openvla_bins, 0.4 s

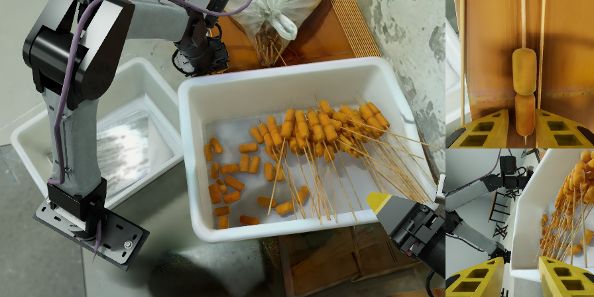R 227 80 639, -68 -56 47, 39 26 88, 32. L -23 -173 958, 23 18 96, 93 -34 -16, 23. Camera 802, 0 -43 -90

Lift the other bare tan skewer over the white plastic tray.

128 128 128 128 128 128 87 113 91 118 106 112 152 62
